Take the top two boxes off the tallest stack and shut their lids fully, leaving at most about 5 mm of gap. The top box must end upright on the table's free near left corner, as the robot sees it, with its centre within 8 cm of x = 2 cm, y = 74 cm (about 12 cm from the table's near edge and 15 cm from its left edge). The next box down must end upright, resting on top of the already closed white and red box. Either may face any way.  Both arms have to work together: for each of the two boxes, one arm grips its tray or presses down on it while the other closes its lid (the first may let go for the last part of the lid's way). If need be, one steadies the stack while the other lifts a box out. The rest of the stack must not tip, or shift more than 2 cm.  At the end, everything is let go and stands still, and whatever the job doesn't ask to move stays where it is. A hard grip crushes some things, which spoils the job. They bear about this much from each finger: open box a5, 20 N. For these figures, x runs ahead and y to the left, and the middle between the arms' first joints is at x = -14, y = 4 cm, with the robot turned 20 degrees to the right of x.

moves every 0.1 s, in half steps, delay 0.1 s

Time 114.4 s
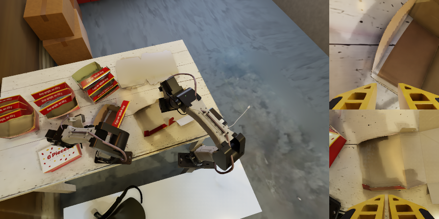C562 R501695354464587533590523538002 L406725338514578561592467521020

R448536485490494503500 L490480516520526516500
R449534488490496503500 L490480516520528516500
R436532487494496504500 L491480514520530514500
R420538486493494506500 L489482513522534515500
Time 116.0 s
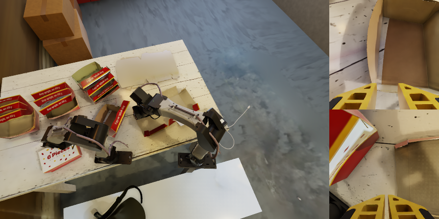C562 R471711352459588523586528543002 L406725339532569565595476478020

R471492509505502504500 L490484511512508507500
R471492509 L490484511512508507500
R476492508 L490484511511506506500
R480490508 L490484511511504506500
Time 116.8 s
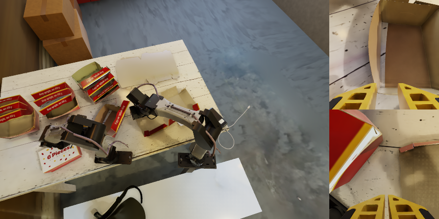C562 R468711352458587525585529543002 L405723340533566567594480473020

R495496502
hold
hold
hold
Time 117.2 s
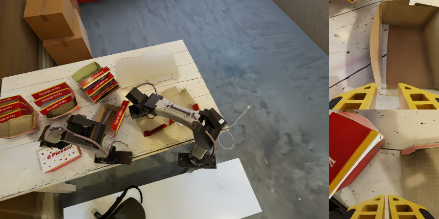C562 R467710353458587525586529543002 L405723340533566568594481473020

hold
L505514517
L508524531
L517530536499500496500
L530528528497498486500
L529528519497496486500
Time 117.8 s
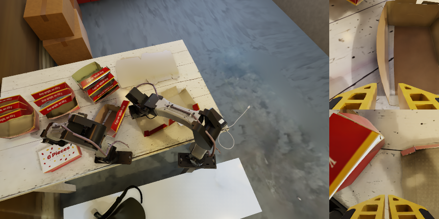C562 R467710353458587526586529543002 L404726345532566568594485470020

L527528514496496488500
L526528510496498488500
L525524507496498488500
L524524504497498490500
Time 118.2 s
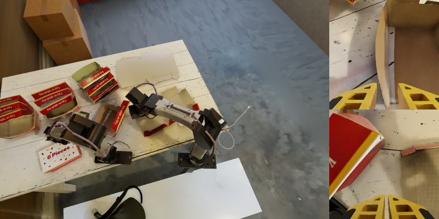C562 R467710353458587526586529543002 L405729347532566568594484471020

L523526502497498490500
L523526500497498490500
L523524500497500490500
L523518500497500490500
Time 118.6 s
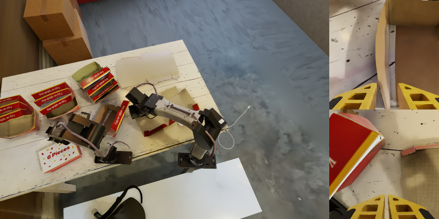C562 R467710353458587526586529543002 L405731347532566568595483472020

L521514501498500493500
L521512501498500493500
L522512499498500493500
L520510499498500493500
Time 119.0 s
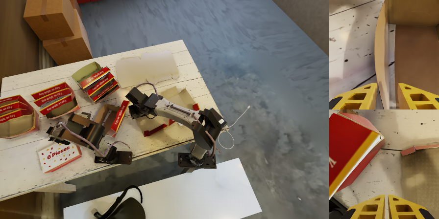C562 R467710353458587526586529543002 L406732347532566568594483472020

L519510501498500493500
L515508501
L508504501
L504502499
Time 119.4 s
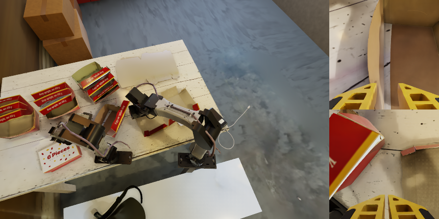C562 R467710353458587526586529543002 L408733347534566567594480472020

hold
hold
L500500500499500502490
L500500500499500502490
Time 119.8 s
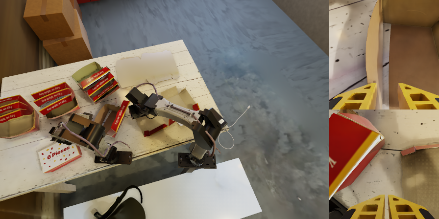C562 R467710353458587526586529543002 L408733347534565567594480472015

L500500500499502502490
L498498499501502503495
hold
hold
